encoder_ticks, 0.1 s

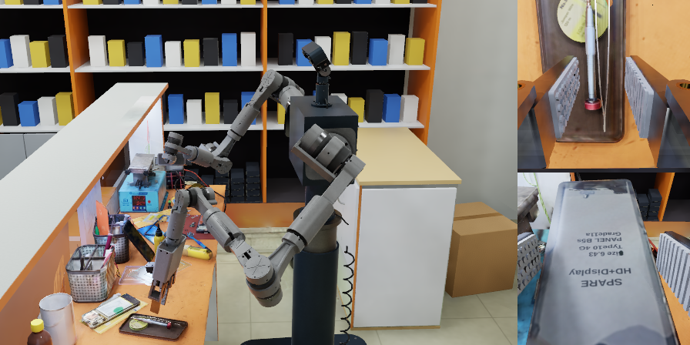R joints -51 98 74 -91 -66 139 72, 487 -433 191, 0 -93 -37, -100 1 -1, 71. L joints 49 59 -58 -107 -54 93 -39, 505 383 70, 24 -10 -97, -36 -93 0, 32. Torso joints 77. Base. Camera 374 1737 929, -10 -93 -34, -99 10 0
1469,3167,2890,1010,1292,3627,2863,71,2608,2717,1391,828,1435,3109,1605,32,77,0,0,2048

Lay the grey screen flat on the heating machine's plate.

1464,3169,2885,980,1249,3620,2809,64,2608,2717,1391,828,1435,3109,1605,34,77,0,0,2048
